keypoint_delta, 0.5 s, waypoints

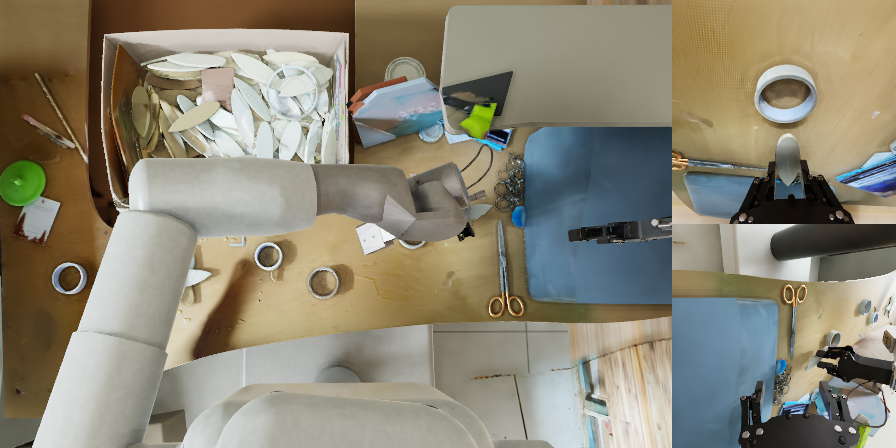R 388 862 133, -58 81 1, -81 -58 -4, 68. L 214 949 184, 35 93 12, -31 -1 95, 28. Camera 988, 0 98 17, 100 0 0

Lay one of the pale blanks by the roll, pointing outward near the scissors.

R500500500504503500496497500 L502511498504500488496500510
